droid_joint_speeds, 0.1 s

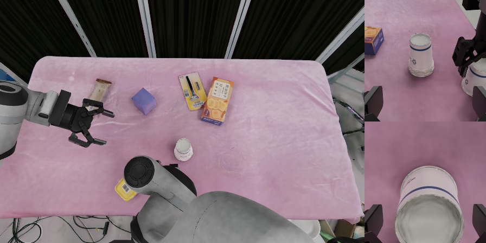R joints 21 10 24 -148 -13 156 101, 305 67 63, 1 -3 -100, -100 -1 -1, 85. L joints 1 12 20 -125 -52 92 100, 460 219 216, -14 -85 -50, -99 16 0, 85. Camera 233 -16 863, 37 0 -93, 1 -100 1

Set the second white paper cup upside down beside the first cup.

[-0.05, -0.54, 0.11, 0.02, 0.61, -0.50, -0.47, 0.01, 0.00, 0.00, 0.00, 0.00, 0.00, 0.00, 0.00, 0.00]
